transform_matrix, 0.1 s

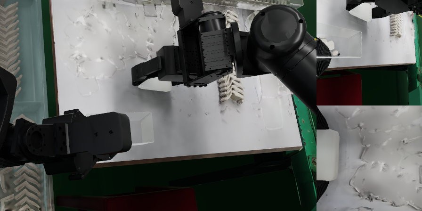R 396 -346 26, 9 1 -100, 1 -100 0, 72. L 257 -219 82, 7 -77 -64, -100 -1 -9, 2. Camera 156 -3 697, 24 -45 -86, -13 -89 43
right matrix: 0.996 0.007 0.089 0.396 0.007 -1.000 0.005 -0.346 0.089 -0.005 -0.996 0.026; gripper: 0.072
left matrix: -0.059 -0.996 0.068 0.257 -0.644 -0.014 -0.765 -0.219 0.763 -0.089 -0.640 0.082; gripper: 0.002

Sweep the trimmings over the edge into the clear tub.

right matrix: 0.996 0.007 0.090 0.397 0.007 -1.000 0.005 -0.346 0.090 -0.004 -0.996 0.025; gripper: 0.032
left matrix: -0.059 -0.996 0.066 0.265 -0.644 -0.013 -0.765 -0.223 0.763 -0.087 -0.641 0.081; gripper: 0.000
